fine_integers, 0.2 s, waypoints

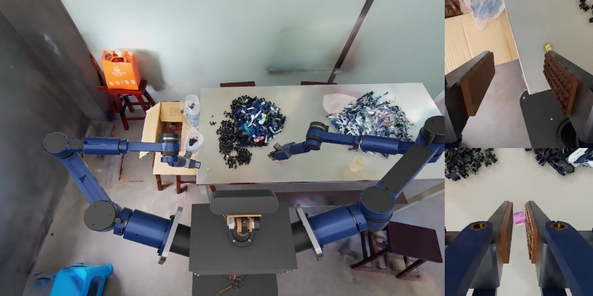R 424 -206 76, 35 33 -88, 68 -73 0, 10. L 349 203 142, 41 -11 -91, -26 -97 0, 44. Camera -177 42 1191, 50 1 -86, -1 -100 -2
42436,-20633,7596,-26805,-10511,-6870,1049,34933,20331,14201,29891,-3990,6599,4363

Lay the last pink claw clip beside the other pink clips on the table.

41580,-27430,7198,-25910,-12165,-6474,0,34923,20322,14196,29880,-3972,6589,4478
